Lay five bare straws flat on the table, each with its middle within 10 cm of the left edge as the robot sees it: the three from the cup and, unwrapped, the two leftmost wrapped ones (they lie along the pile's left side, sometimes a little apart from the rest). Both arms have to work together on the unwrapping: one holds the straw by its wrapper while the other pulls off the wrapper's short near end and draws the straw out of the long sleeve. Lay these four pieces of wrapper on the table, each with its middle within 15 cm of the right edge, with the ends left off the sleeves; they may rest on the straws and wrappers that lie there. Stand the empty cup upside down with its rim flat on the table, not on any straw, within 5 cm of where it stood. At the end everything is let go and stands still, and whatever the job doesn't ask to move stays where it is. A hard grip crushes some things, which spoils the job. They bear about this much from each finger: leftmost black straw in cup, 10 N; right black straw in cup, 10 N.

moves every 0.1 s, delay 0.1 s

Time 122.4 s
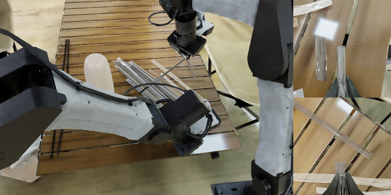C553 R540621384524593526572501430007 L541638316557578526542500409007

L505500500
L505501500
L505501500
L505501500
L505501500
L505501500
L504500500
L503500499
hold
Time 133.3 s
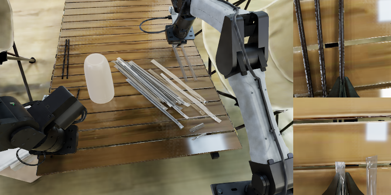C553 R534638420495593535599500515007 L452637309499594534600500504004

R499505499 L495502496
R499506499 L496502497
R499505499 L497502498
R499505499 L497502498
R499505499 L497502498
R499505499 L497502498
R499505499 L497502498
R499505499 L497502498
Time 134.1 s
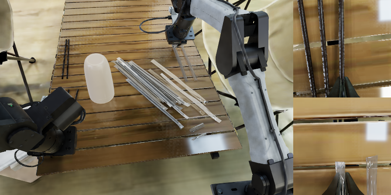C553 R534639420495593535599500515007 L451637309499594534600500504004

R499504499 L497501499
R499502500 L498501499
hold
hold
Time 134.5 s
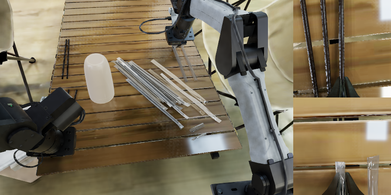C553 R534639420495594535599500515007 L450637308498594533600501505004

hold
hold
hold
hold
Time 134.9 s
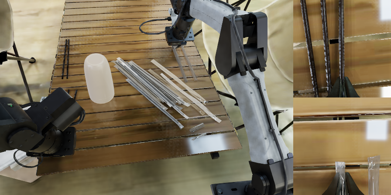C553 R534640420495594534599500515007 L450637308498594533600501505004

hold
hold
hold
R500498500500500501516 L500500500500500500514
R500498500500500501516 L500500500500500500514
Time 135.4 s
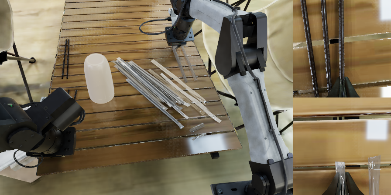C553 R534640420495594534599500515007 L450637308498594533600501505006

R500499500500500500513 L500500501500500500509
hold
hold
L501499501
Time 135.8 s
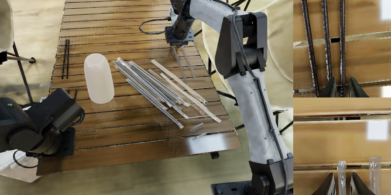C553 R534640420494594534599501515021 L450637308497595532600501505017

R501493499 L502493501
R501487498 L502486500
R502472495 L502469499
R503461492 L503452500
R507448487 L497438502503500498500
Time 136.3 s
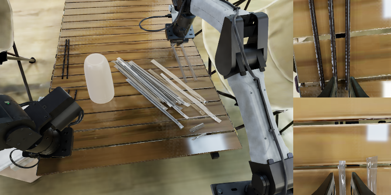C553 R534636420494593535599501515021 L449634307496595531600502505017

R511441483 L488436499
R517446475497500499500 L474444494
R523446472497500499500 L464452491497502503500
R526452469 L460466486496504503500
